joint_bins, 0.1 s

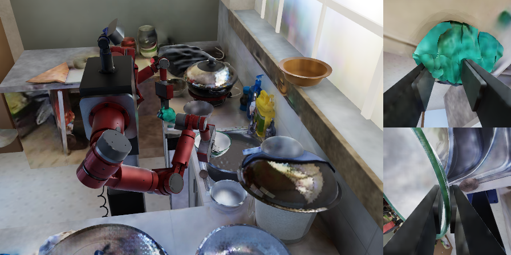R joints 143 -110 38 73 34 -90 -90, 403 -27 138, 19 41 -89, -38 -81 -45, 7. L joints -82 -65 65 -116 -47 119 -23, 239 581 47, -2 -28 -96, 43 -87 24, 34. Camera 153 -1248 1134, 11 82 -56, 99 -14 0

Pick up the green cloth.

128 128 128 128 128 128 128 0 113 132 131 131 115 149 112 0
